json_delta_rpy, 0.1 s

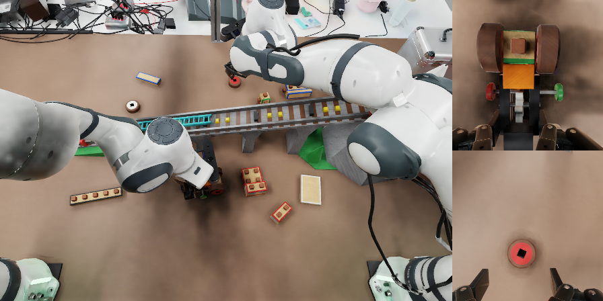R 708 -79 85, 21 15 -97, 59 -81 0, 76. L 282 87 30, 1 -5 -100, -98 -21 0, 47. Camera -1 -5 847, 45 -3 -89, 0 -100 3

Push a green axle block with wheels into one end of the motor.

{"left": {"position": {"x": 0.2, "y": 0.1, "z": 0.5}, "grip": 0.07}}
